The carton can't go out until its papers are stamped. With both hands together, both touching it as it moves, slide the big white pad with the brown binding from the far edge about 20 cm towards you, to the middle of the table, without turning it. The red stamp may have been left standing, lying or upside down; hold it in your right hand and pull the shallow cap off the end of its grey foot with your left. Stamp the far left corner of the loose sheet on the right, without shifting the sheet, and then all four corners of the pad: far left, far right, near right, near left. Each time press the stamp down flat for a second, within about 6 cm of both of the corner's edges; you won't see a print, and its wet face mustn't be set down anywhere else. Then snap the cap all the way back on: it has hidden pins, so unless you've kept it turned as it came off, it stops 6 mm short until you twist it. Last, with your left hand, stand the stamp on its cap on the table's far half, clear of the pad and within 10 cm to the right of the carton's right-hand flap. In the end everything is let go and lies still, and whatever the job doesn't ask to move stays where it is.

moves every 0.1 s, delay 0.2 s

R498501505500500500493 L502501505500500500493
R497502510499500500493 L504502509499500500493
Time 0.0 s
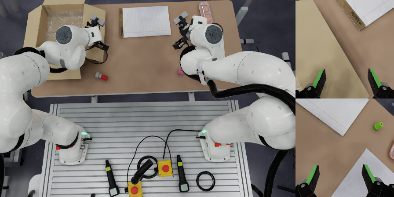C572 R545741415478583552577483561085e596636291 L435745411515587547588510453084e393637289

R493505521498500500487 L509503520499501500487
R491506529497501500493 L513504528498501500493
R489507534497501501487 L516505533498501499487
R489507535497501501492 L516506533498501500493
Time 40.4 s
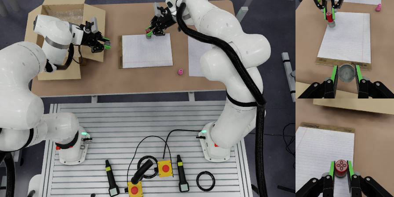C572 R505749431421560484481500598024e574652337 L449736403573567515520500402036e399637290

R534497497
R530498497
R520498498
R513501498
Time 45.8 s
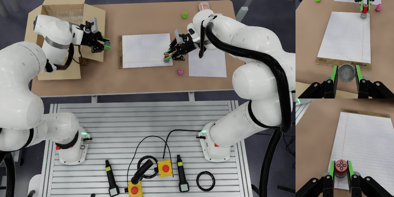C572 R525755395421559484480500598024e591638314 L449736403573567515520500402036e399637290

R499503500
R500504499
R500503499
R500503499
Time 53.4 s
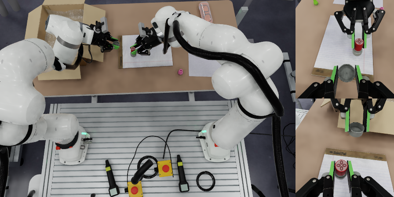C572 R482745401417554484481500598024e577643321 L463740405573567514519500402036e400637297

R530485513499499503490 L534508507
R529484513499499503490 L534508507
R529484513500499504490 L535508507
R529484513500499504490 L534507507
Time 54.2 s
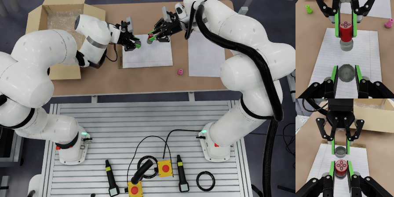C572 R505734414412545484482500598024e584642323 L491746411573567514519500402036e405641314

R503497500 L516501504
R501498499 L515500503
R501498499 L520500503
R501497499 L511501502
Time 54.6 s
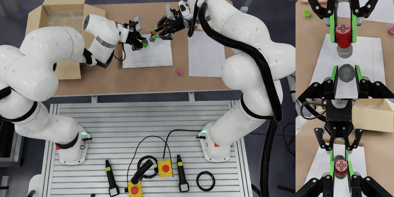C572 R506733415412545484482500598024e585642324 L500747412573567514520500402036e407643319

R501498499 L507500502
L507499502
L510499502
L509500502
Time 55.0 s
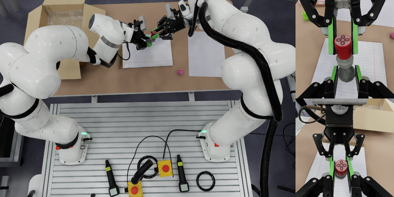C572 R507733415412545483481500598024e585642324 L504747413573567514520500402036e408644322

L507500502
L506500501
L506500502
L506499501
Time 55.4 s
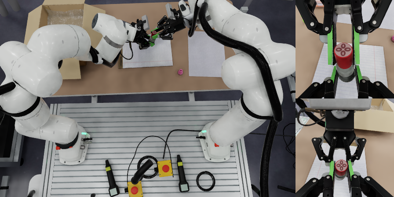C572 R507733415412545483481500598024e585642323 L507748414573567514520500402036e409645324

L504499501
hold
hold
hold
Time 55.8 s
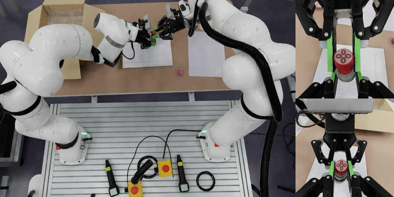C572 R507733415412545483481500598024e585642323 L508747414573567514520500402036e410645324

R500503500500500501490
R500506500
R499508500
R499508501
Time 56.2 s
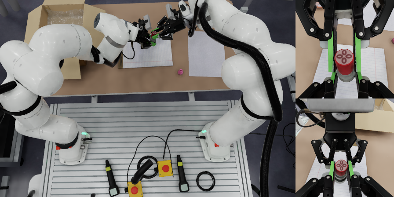C572 R507734415412545483481500598024e585642324 L508747414573567515520500402036e410645324

R500504501
R502502501
R503502502501500499490
R504502501
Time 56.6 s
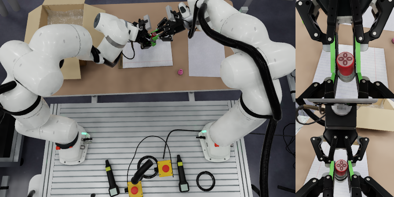C572 R507735415412545483481500598024e585643324 L508747414573567515520500402036e410645324

R500502501501500494490
R497502501501500490490
R495503501502500488490
R496502500502500489490
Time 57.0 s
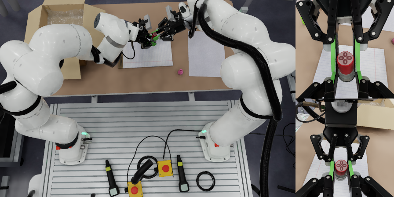C572 R507736415416551483481500598024e585642323 L509747414573567515520500402036e410645324

R498507500501500494490
R499510500
R500509501
R499509501
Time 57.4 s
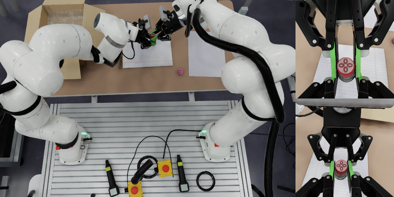C572 R506738414421559484480500598024e584641321 L508748414573567514520500402036e410645324

R500508501
R499510501
R500509501
R501508501 L502498501
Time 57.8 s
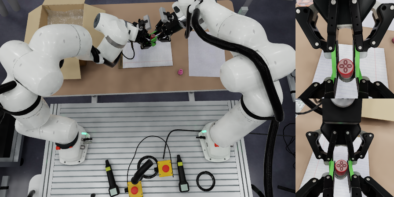C572 R506739414420558484480500598024e584642322 L508748414573567514520500402036e410645324

R501502501 L502497500
R501498501 L502497500
L502498500
R499502499
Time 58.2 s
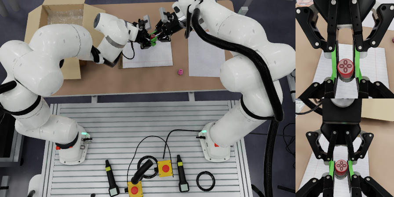C572 R506738415421559485481499598024e584642322 L508747415573567515520500402036e410645324

R498504499 L499503499
R498503500 L499502499
R499503501
R499502501
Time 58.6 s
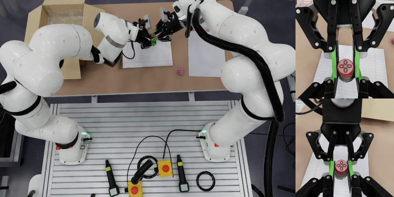C572 R506738415421559484480500598024e584642322 L509747414573567514520500402036e410645324

R499502501
hold
hold
hold
R500500500500501500536
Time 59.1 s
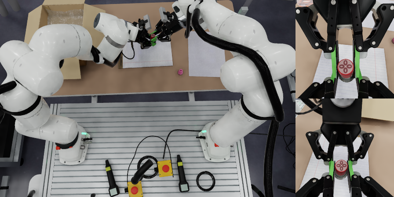C572 R506739415421559484480500598024e584642322 L508748414573567515520500402036e410645324

R500500500500501500536
R500500500500500500536
R500498500500500500527 L498502500
R502497500500500500519 L498502501
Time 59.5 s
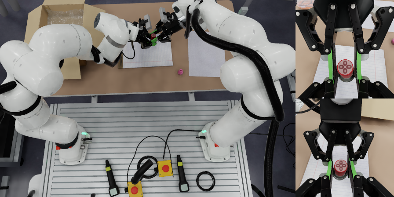C572 R506739415421559485481500598047e584642322 L509747414573567514520500402036e410645324

R504497501500500500510 L499502500
R513493501 L493501499
R522489502 L488501498
R531485503 L478501501500497500490
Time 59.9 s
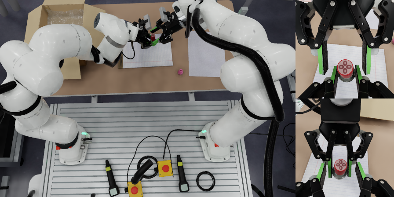C572 R507739415421559485481499598061e585642322 L508748414573567515520500402036e409645323

R533485503 L473501503500494500490
R533487503 L472503511500488500490
R533487504 L476504517500483500490
R529488503 L480505521500481500490
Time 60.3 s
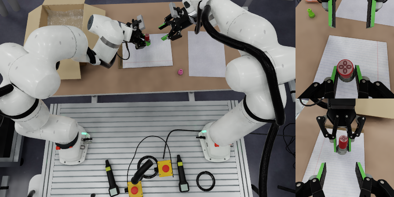C572 R520733418421559485481499598061e589641320 L497748416571567521530499404036e408644321

R525490502 L480506521500481500490
R513494500 L480506523501480500490
R506497499 L480506523501480500490
L481506522501481500490
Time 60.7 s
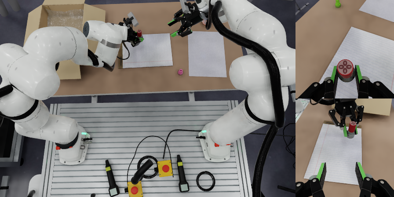C572 R530729420421559485481499598061e591640320 L487750425562567541556499417036e408644321

L480505523500481500490
L478505525500480500490
L480506524501480500490
L480506524501480500490
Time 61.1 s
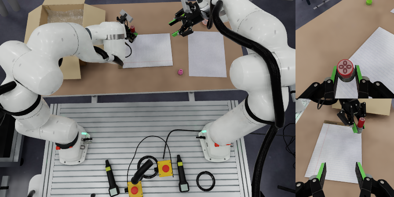C572 R530729420421559485481499598061e591640319 L478752434547568556577498437036e411646325

L478506525501480501490
L476506526500479501490
L477506526500478501490e546516492
L477505526501478501490e551521491
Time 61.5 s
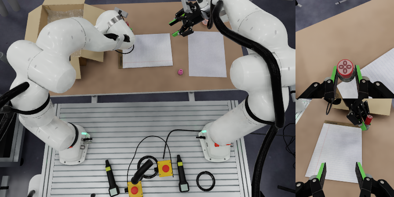C572 R530729419421559485480500598061e592640319 L469755442531568567592498460036e421650326

L478505525501479501490e550525493
L487503516501488502490
L487505513500492501490
L485503512501491500490
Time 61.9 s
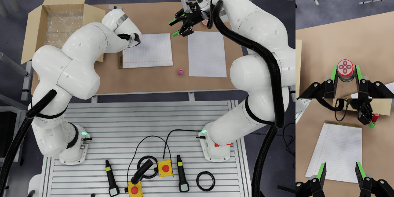C572 R530729419421559484480500598061e592640319 L461757450511568573599500485036e435657325

L486505513501492501490
L496511507500496501490
L498510503
L495506504
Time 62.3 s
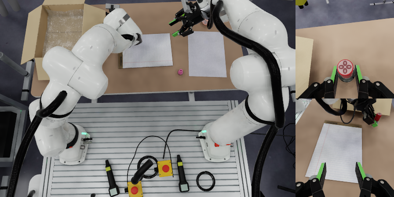C572 R530729419421559485480500598061e592640319 L456760453504568574600500494036e440661327

L497506503e507505498
L500508501e510506495
L503509499
L503510499
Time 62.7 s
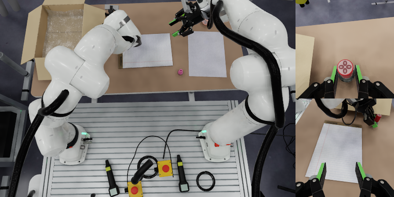C572 R530729419421559485481500598061e592640319 L454761455504567574600500495036e441663327

L499504502
L498502503
L500503501
L501502501
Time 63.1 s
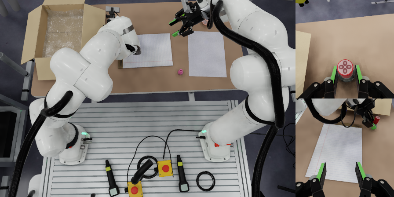C572 R530729419421559485480500598061e592640319 L455764454504568574600500495036e444665326

hold
hold
L500501501500500500515
L500500501500500500515
L500500500500500500515
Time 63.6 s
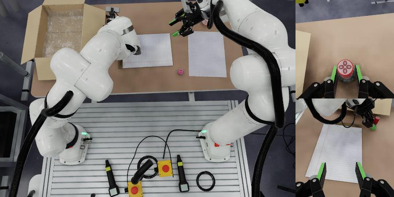C572 R530729419421559485480500598061e592640319 L455765454504568574600500495036e444665326

L501499500500500500509e504502496
L500496498e503499494
L500494495
L499486489
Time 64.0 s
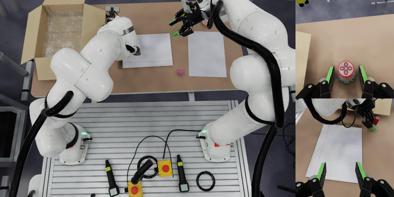C572 R530729419421559485481500598061e592640319 L455764454504568574600500495050e444664325

L497477485
L498471480
L498471479
L497469482
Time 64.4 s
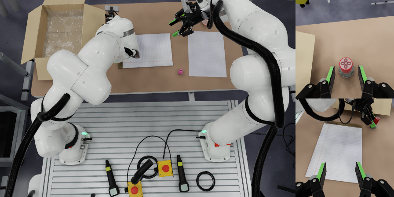C572 R530729419421559485481500598061e592640319 L455755448504567574600499495050e440658320

L497468482
L498475486
L498483489
L498494495
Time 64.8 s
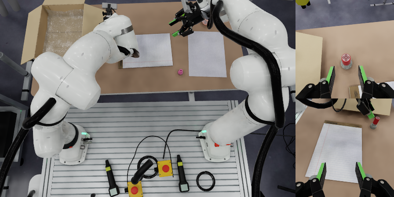C572 R530729419421559485481500598061e592640319 L455744443504567574600499495050e435652315

L499498497
hold
hold
hold
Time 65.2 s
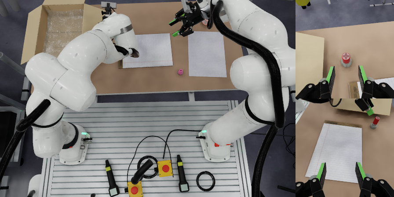C572 R530729419421559485481500598061e592640319 L454743442504568574600500495050e433650314

hold
hold
hold
hold
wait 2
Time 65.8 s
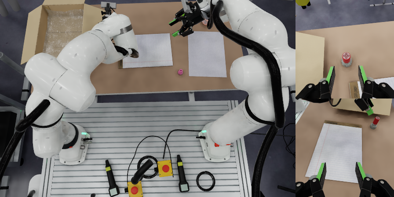C572 R530729419421559485481500598061e592640319 L454743441504568574600500495050e433650314

hold
hold
hold
hold
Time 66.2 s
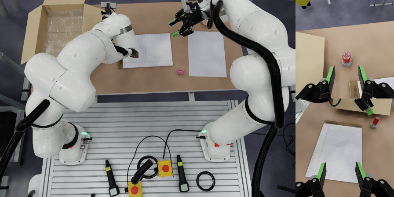C572 R530729419421559485481500598061e592640319 L454743441504568574600500495050e433650314

hold
hold
hold
hold
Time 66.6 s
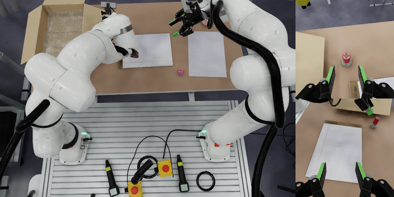C572 R530729419421559485481500598061e592640319 L454743441504568574600500495050e433650314

hold
hold
